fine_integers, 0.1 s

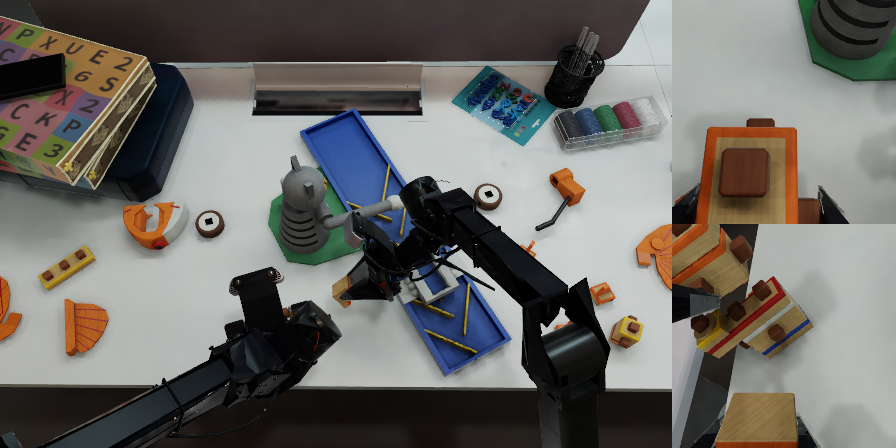R 333 1 97, -32 84 -45, 84 4 -54, 31. L 279 117 117, 63 15 -76, 28 -96 4, 54. Camera 5 1 938, 47 2 -88, 0 -100 -2
33341,124,9725,-16385,-12320,-3457,3095,27867,11694,11684,-28604,-4214,-10585,5370

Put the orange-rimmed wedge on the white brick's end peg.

33333,140,9738,-16380,-12340,-3474,0,28249,12538,11299,-27531,-5312,-10974,1234
